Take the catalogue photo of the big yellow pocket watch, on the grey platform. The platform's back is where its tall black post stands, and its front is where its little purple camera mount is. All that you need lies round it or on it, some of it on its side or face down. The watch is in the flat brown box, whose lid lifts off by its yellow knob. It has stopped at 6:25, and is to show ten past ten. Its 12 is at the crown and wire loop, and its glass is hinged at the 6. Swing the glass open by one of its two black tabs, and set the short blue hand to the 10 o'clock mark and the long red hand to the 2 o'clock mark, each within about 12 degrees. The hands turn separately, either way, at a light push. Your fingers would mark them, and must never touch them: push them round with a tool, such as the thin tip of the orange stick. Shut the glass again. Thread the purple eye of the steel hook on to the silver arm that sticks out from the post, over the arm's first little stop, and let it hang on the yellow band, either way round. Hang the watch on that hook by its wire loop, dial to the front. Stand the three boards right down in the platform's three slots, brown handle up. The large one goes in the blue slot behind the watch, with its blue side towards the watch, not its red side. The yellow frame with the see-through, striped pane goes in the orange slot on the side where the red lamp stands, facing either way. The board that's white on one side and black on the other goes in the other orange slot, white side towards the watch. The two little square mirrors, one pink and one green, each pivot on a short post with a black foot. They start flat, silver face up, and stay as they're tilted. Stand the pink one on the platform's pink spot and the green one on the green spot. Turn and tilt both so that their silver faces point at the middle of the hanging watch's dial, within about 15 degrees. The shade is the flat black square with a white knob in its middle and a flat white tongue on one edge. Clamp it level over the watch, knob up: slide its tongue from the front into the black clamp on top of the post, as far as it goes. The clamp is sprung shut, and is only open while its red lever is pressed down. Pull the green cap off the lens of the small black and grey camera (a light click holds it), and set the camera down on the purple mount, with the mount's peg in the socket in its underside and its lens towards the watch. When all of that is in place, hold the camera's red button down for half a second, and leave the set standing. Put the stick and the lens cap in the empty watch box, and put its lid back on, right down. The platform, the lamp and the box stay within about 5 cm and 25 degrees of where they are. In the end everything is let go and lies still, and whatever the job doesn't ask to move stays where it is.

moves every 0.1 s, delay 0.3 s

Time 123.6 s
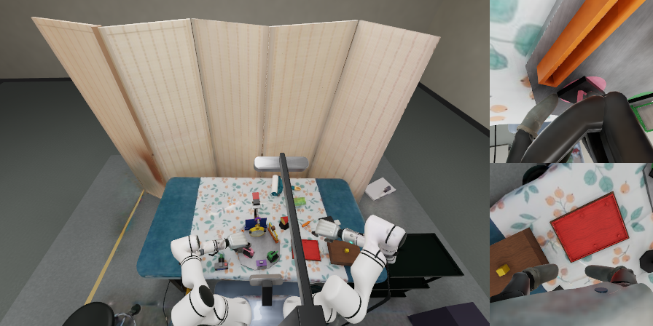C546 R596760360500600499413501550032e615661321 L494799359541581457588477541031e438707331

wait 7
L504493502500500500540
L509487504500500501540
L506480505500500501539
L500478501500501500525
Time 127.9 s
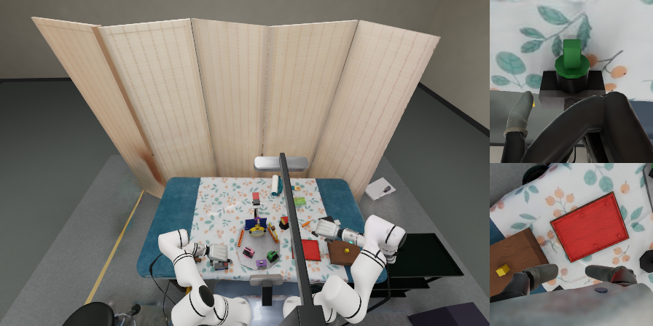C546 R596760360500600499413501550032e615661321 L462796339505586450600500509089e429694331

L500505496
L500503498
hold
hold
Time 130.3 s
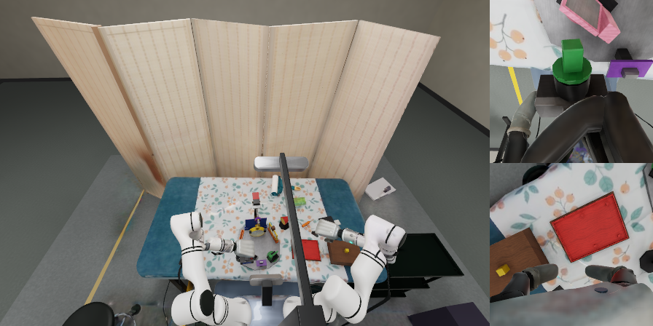C546 R596760360500600499413501550032e615661321 L499779340505589454599500510071e447671337

L530504500498500500490
L517502500
L505500500
hold
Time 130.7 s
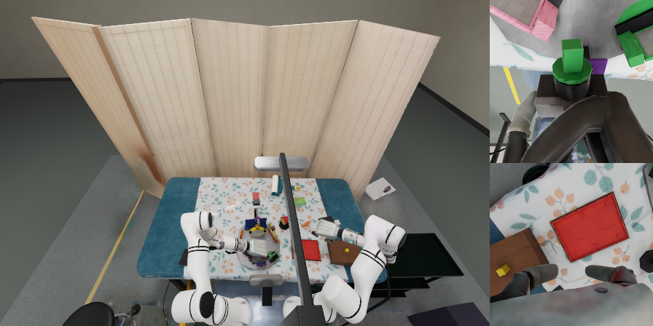C546 R596760360500600499413501550032e615661321 L514781340505587451599500510071e455672339

hold
L500502501
L500504501499500499490
L500506500
L500506500
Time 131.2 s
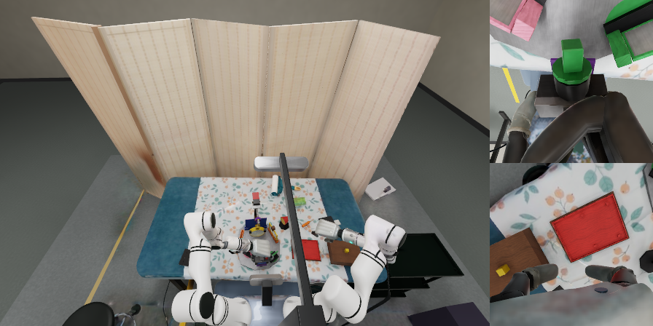C546 R596760360500600499413501550032e615661321 L517781340505587450600500510071e457673339

L500505500
L500505500
L500506500
L500506500
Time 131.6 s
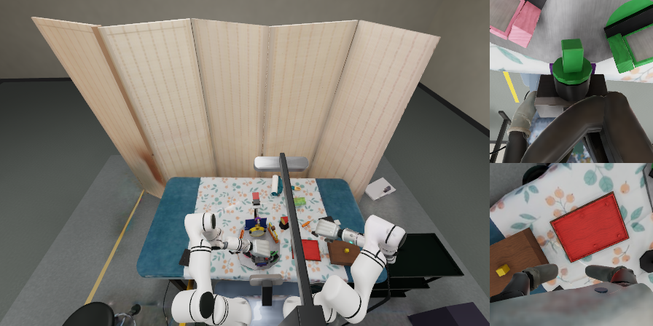C546 R596760360500600499413501550032e615661321 L517783340505586450600500510071e457675339

L500505500
L500505500
L500503500
L500500500
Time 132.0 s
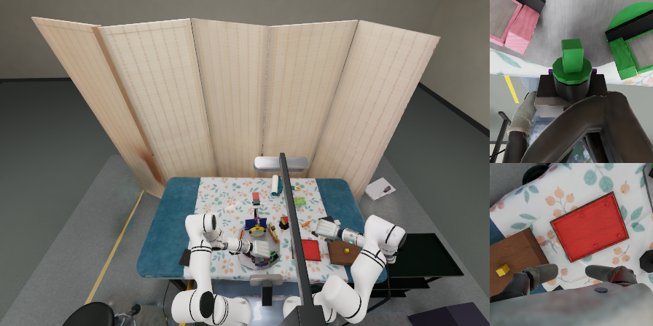C546 R596760360500600499413501550033e615661321 L517786340505586450600500510071e457678340

hold
L499499500
hold
hold
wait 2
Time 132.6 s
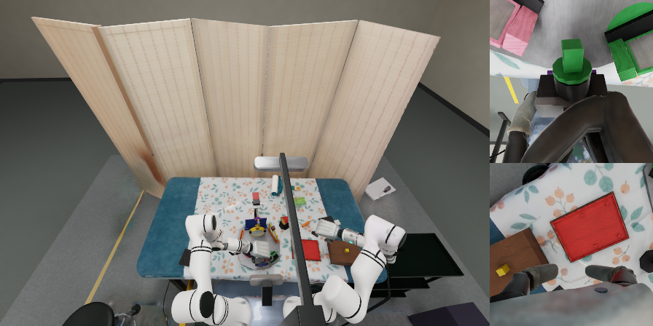C546 R596760360500600499413501550033e615661321 L517786340505586450600499510071e457678340

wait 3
R485503499500496501500 L500499500500500500527
R471507499500493502500 L500499500500500500527
R455510497501490504500 L500500500500500500520
R449512496501489504500 L500500500500500500506
R445513496500488505500 L499492504
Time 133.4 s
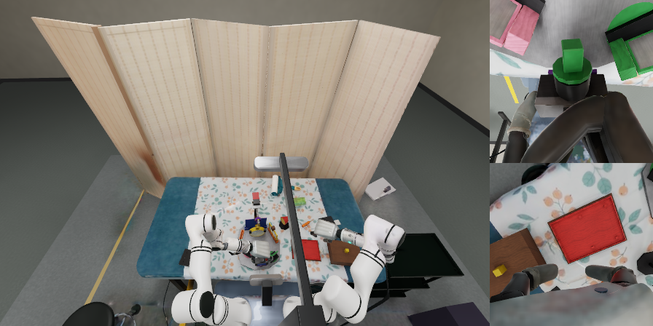C546 R593761360500600500412500547033e614662322 L517786340505586450600500510078e457678340

R446513497500488505500 L499484509
R446513497501488504500 L493478514501500499500
R446513497501488504500 L487475515502499499500
R445513497500488505500 L471475516502497499500
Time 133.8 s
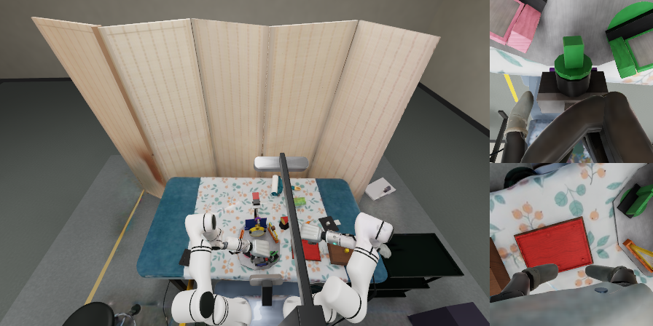C546 R572766358494600500405494532033e609667327 L517784341505586449599500510088e457676339

R446513498501488504500 L461474515502495498500
R447513498502489504500 L451475515503494498500
R447513497501489504500e480522512 L450473514503494497500
R447513497501488504500 L448474513503493497500
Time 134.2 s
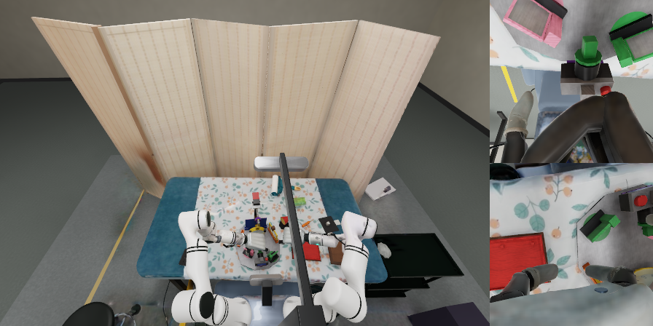C546 R550771356488599500402488515033e602674334 L509774346508587451599498513088e452667337

R448513497501488504500 L448475511503493497500
R457511497501490503500 L446477506502493497500
R466508498501492503500 L445478501502493497500e464491479
R483504499501496502500 L444480494501493497500e464494477
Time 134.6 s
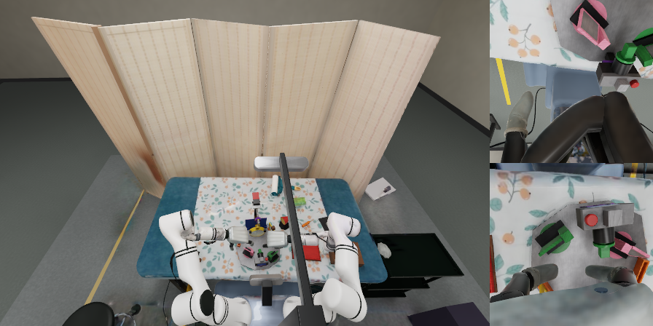C546 R528777355482598499402482499033e593682338 L488763351516588455597493521088e438661332

R495501499 L444482491501493497500
L444484487500493497500
L444485485500492497500
L445485485500493497500
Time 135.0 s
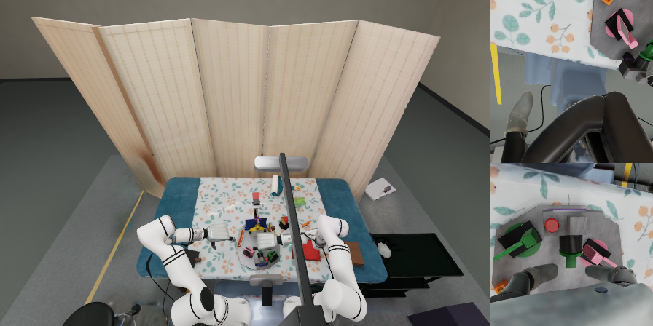C546 R517779354479598498403479490033e586688340 L466754350524588459594488531088e425658323

L446486484499493497500
L461490488500495498500
L474493492500497499500
L484495496500498499500
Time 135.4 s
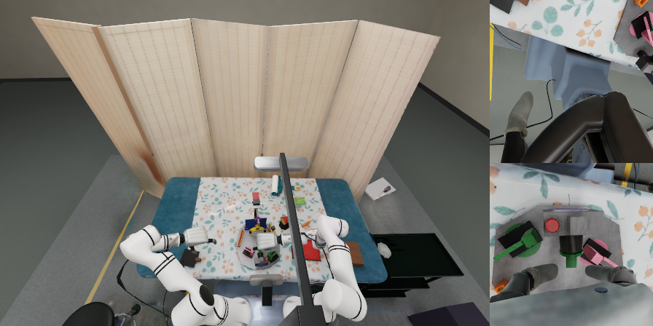C546 R518779354479598498403478490033e586688340 L444748343533586462590484541088e415660315

L487497497501498499500
L494499498
hold
hold
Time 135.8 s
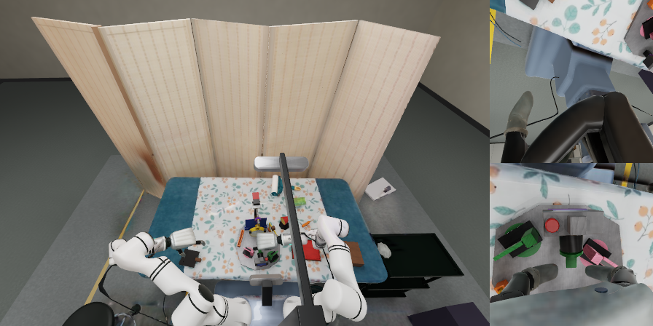C546 R517779354479598498403478490033e586688340 L433745340536586463588483545088e410662311

hold
R498507500
R497513499499500499500
R497514498
R498511500
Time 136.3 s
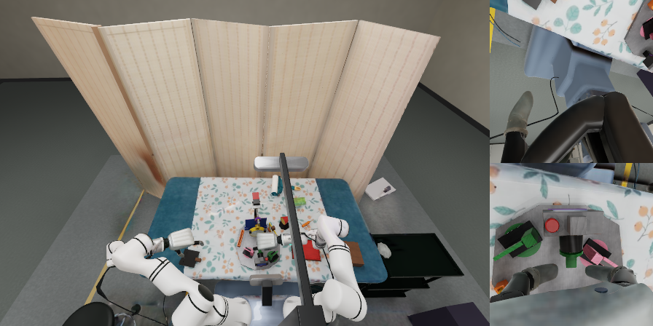C546 R517780354478598498403478490033e586689340 L432745339537586464587482545088e410663310

R500508501
R500506501
R499507500
R499507500
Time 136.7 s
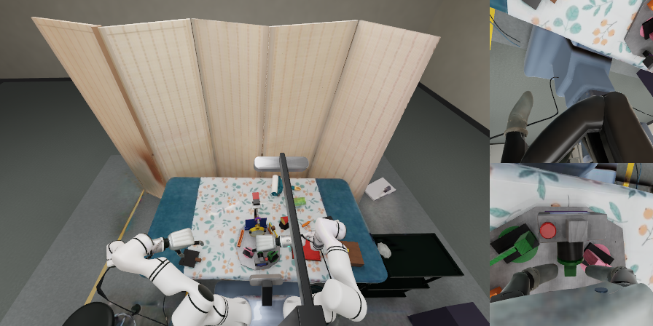C546 R516784353479598497403479489033e585693340 L432745339537586464587482545088e410663310

R499507500
R499506500
R500504500
R501502501
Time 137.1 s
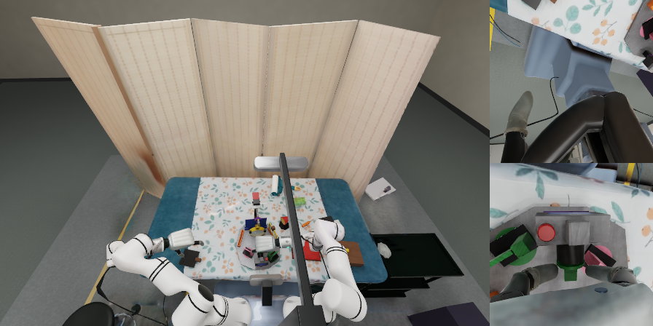C546 R516787353479598498403479489033e584696339 L432745339537586464587482545088e410663310

hold
hold
hold
R500500501500501500465
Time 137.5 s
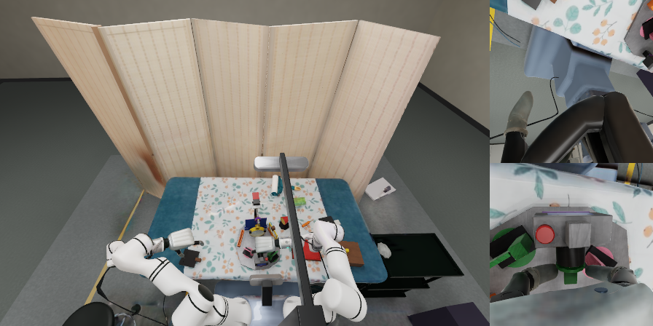C546 R515788353479598498403479489033e584697339 L432745339537586464587482545089e410663310

R501500502500501500465
R501500501500500500491
R500500501500500500491
R500500504500500500491
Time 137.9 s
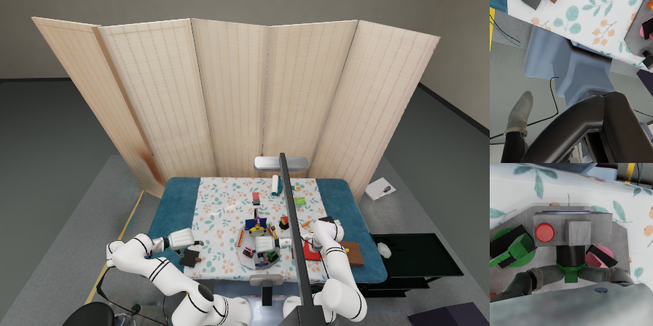C546 R516788353479598498403479490014e584697339 L432745339537586464587482545089e410663310

R499500508
R499500510
R499500512
R499500510
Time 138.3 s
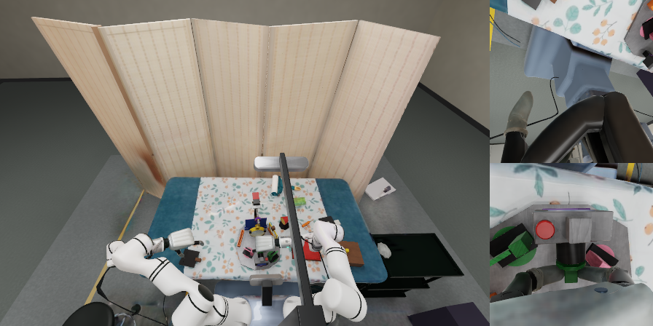C546 R516788354479598497403479490014e584697339 L432745339537586464587482545089e410663310

R499500509
R500491505
R501483502
R512481503501504499491
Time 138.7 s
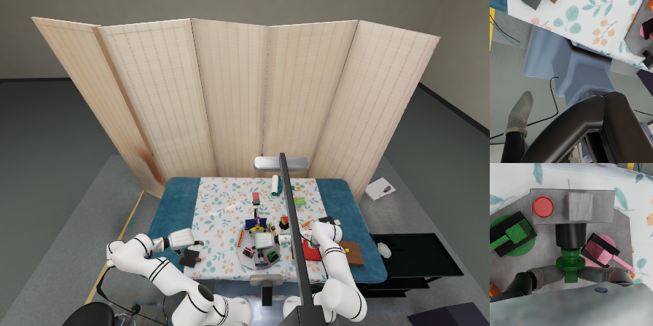C546 R515788359479598497403479491014e583698339 L432745339537586464587482545089e410663310

R522482506502508498491
R533483508502512497491
R539483509502514497491
R547488507501517498491
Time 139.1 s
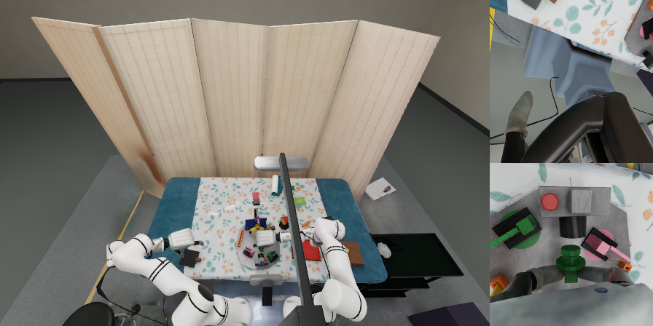C546 R518783360480598499402480493014e586692339 L432745339537586464587482545089e410663310

R553493505501518498491
R555504500499518499491
R553511497499517501491
R551519493499517502491
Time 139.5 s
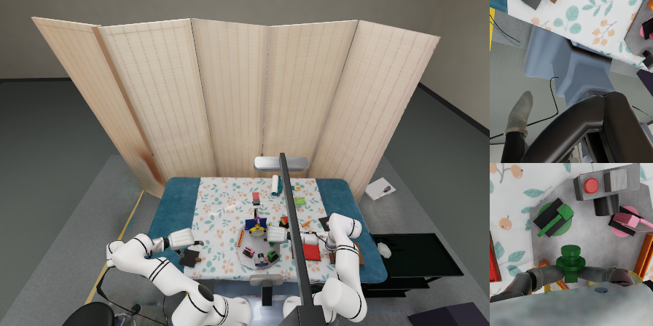C546 R535777363484599507402484513014e597683337 L432745339537586464587482545089e410663310

R549523492499516503491
R547526491499515503491
R547526491499515503491
R537524493499512503491
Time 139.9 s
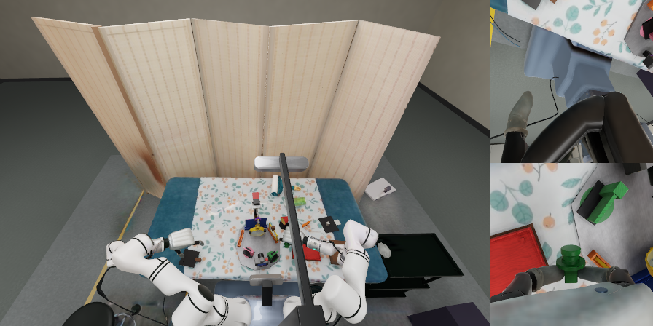C546 R557782363485598509408483536014e610688329 L432745339537586464587482545089e410663310

R527522495500508501491
R514517498501505501491
R508515499
R503511500
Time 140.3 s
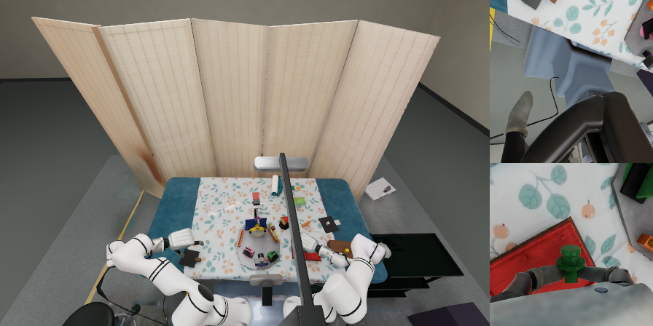C546 R574793360483598511417480553014e617700320 L432745339537586464587482545089e410663310

R501509500
R499505500
hold
hold
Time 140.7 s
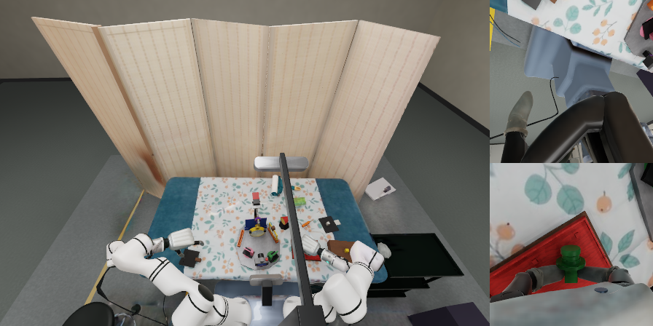C546 R577799360483598512419479555014e617706317 L432745339537586464587482545089e410663310

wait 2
R500500501500500500525
R500500500500500500525
R500500500500500500515
hold
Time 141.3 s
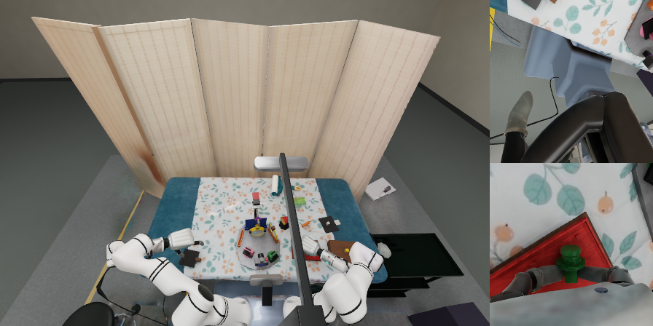C546 R577799360483598512419479555015e617707316 L432745339537586464587482545089e410663310

hold
hold
hold
hold
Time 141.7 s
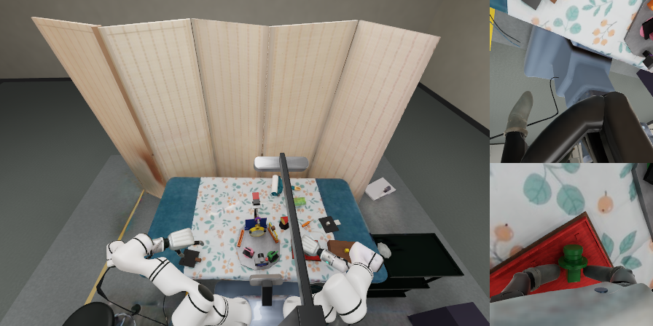C546 R577799360483598512419479555028e617707317 L432745339537586464587482545089e410663310

hold
R502491499
R503482498
R508479508501502498500
R511480516501504496500
R516490533502508493500
R519500546503510491500
R520505551503511491500
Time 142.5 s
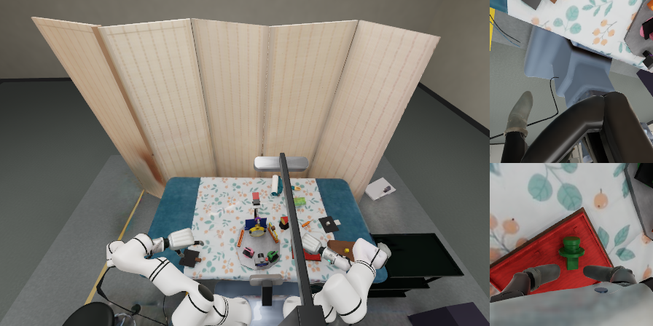C546 R579793361485598513420480557028e618701318 L432745339537586464587482545089e410663310

R521505552503512490500
R520505551503511490500
R518505551503511491500
R515505542503509492500
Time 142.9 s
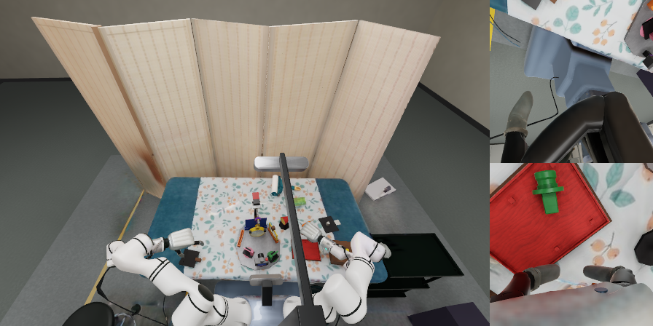C546 R587793380499598518427487567028e616697322 L432745339537586464587482545089e410663310

R511504533502507494500
R506502517501504497500
R501500505
hold
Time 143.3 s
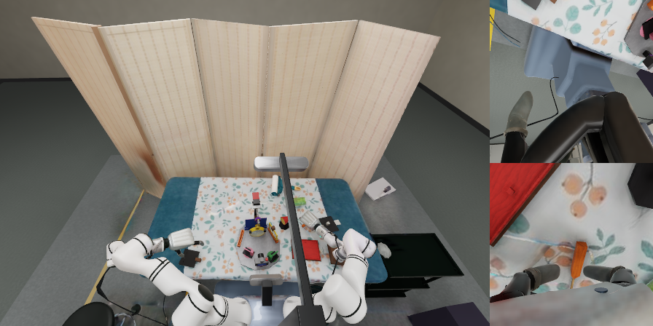C546 R593795399514597522436492577028e610699326 L432745339537586464587482545089e410663310

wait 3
R502507502
R503512503
R502514501
R502512501
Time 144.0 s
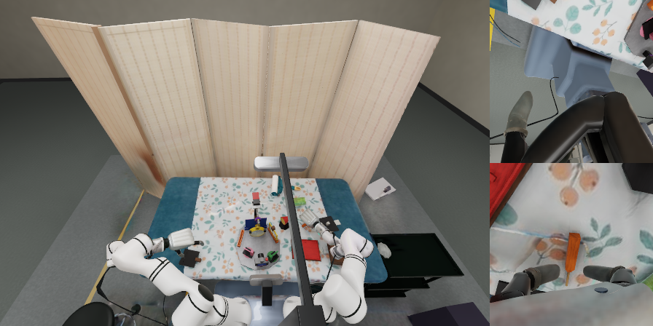C546 R594795402516596522438492578028e609701327 L432745339537586464587482545089e410663310

R501508500
R501507500
R501507500
R501507500
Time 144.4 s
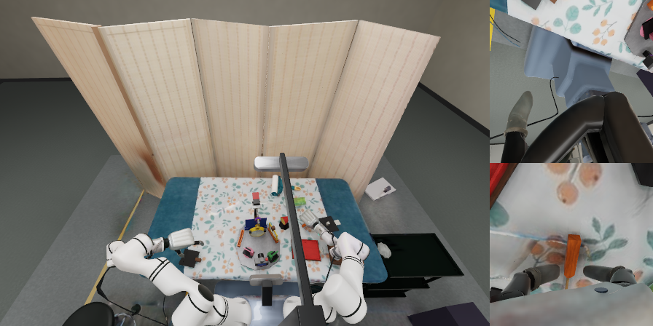C546 R595800403516596522438492578028e607706326 L432745339537586464587482545089e410663310

R501507500
R501507501
R500505500
R499502499
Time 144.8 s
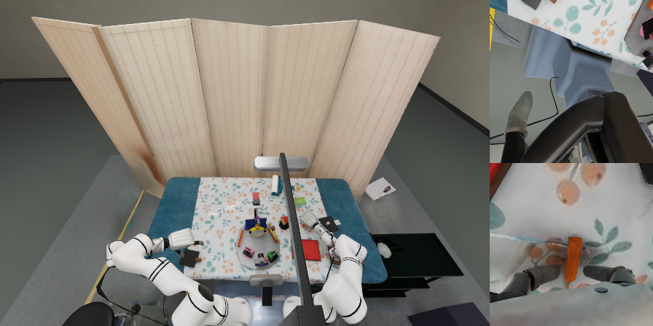C546 R596802404516596523438492578028e606709325 L432745339537586464587482545089e410663310

hold
hold
R500500499500500500469
R499500498500500499469
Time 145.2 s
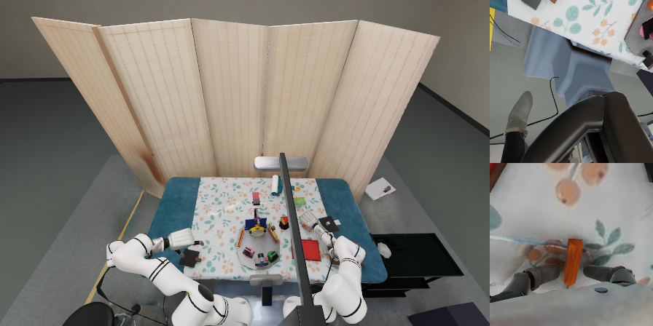C546 R596804404516596522438492578028e605711324 L432745339537586464587482545089e410663310

R500500499500500500491
R500500500500500501491
R500491500500500499491
R499482499
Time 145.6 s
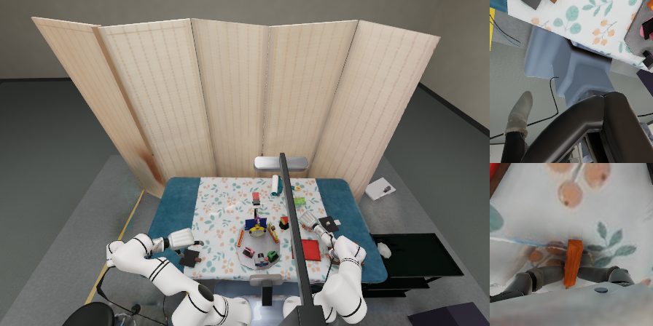C546 R596804403517596522438493578014e606711325 L432745339537586464587482545089e410663310

R496476493501504501491
R493477483501507501491
R485488467499512503491
R482495458500515502491
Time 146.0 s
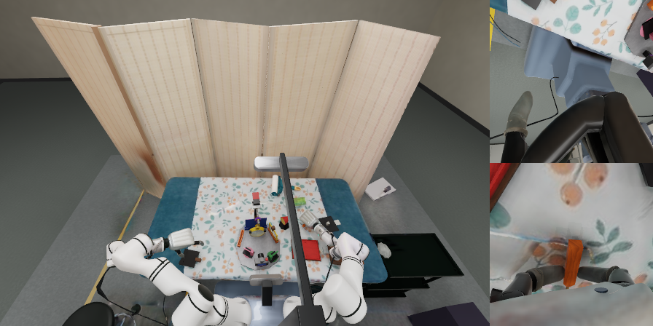C546 R596800402519596522438494579014e608706326 L432745339537586464587482545089e410663310

R478501449499517503491
R478501448500519503491
R481504455500516503491
R484507462499513503491
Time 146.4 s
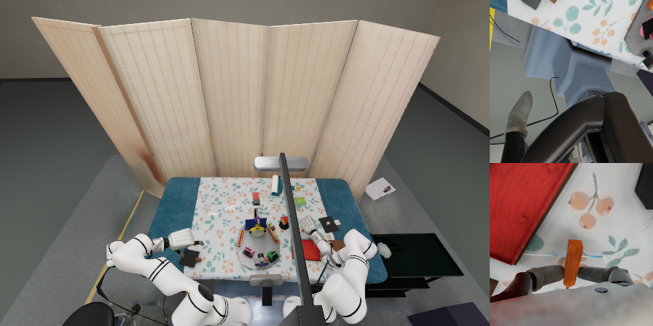C546 R591795388523595520452493587014e611701325 L432745339537586464587482545089e410663310

R491510476500509501491
R493513486500506501491
R498512494
R500510498
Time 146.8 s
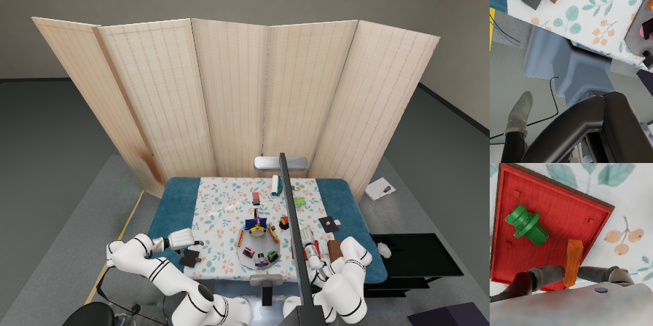C546 R584797371525596515471493595014e609711321 L432745339537586464587482545089e410663310

R501506500
R500502500
hold
hold
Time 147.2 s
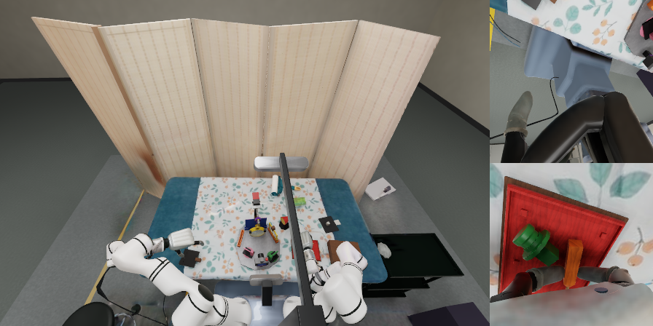C546 R584801368525596514475493597014e607717319 L432745339537586464587482545089e410663310

R500500500500500501528
R500500500500500501528
R500500500500500500517
R500500500500500500505
hold
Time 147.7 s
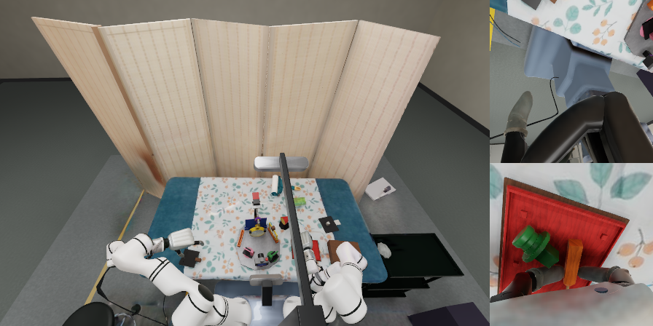C546 R583801368524596514475492597022e607717319 L432745339537586464587482545089e410663310

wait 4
R498492499
R496484498
R501476496500501502500
R508472494500502505500
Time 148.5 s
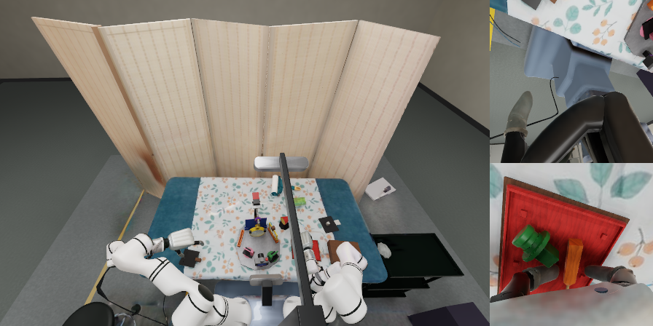C546 R583801368524596514475493596031e608716319 L432745339537586464587482545089e410663310

R526472492500505510500
R541475488499508514500
R551477486498508514500
R551478486498507515500
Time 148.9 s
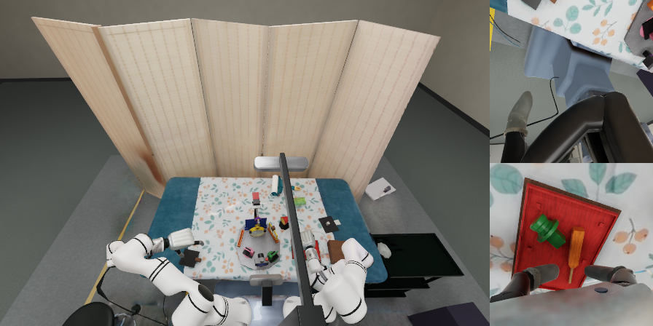C546 R585791366518598513477491597031e613708319 L432745339537586464587482545089e410663310

R553484487497507515500
R553489487497507515500
R551494489498505512500
R548499490498504511500
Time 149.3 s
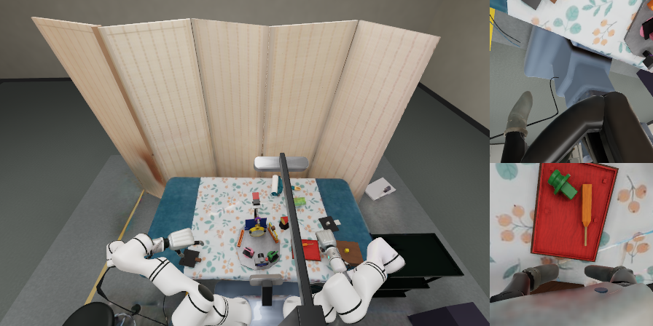C546 R603782361493599509492490599031e626690311 L432745339537586464587482545089e410663310

R543503492497503511500
R542505492497503510500
R540506493498502510500e505508487
R538507493498502510500
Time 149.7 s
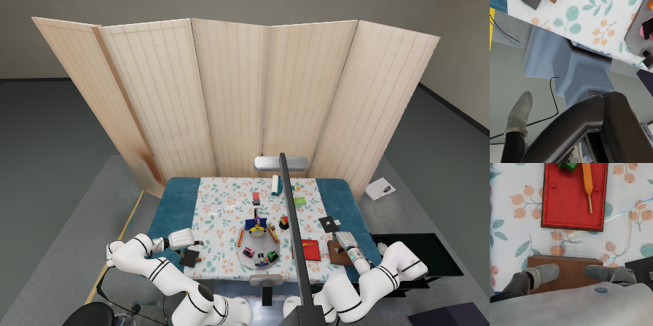C546 R622780358471595507502493600031e631679302 L432745339537586464587482545089e410663310

R535507494498502509500
R531507495499502508500
R517505496499500503500
R505503498
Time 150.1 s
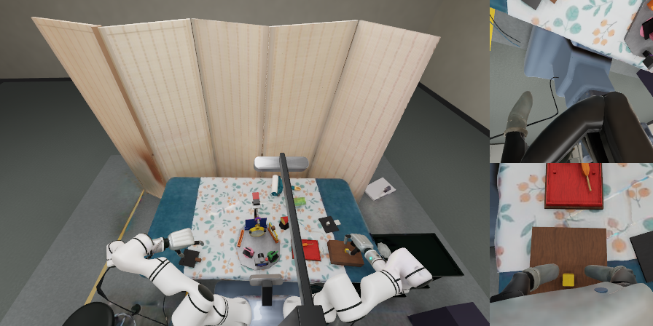C546 R637782356454589506508498600031e633682298 L432745339537586464587482545089e410663310

hold
hold
hold
hold
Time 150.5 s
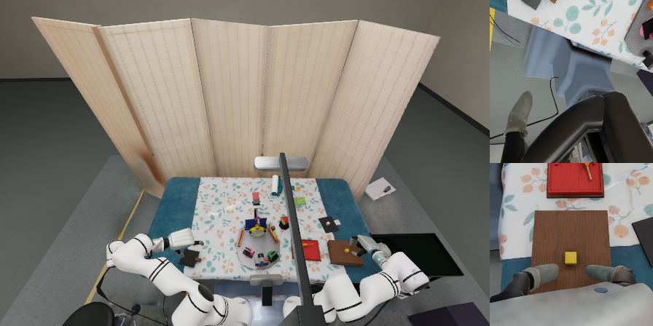C546 R643783355450586505509500600031e633687297 L432745339537586464587482545089e410663310

R495506500
R492511500
R492511500
R495509500
R497507500
R498506500
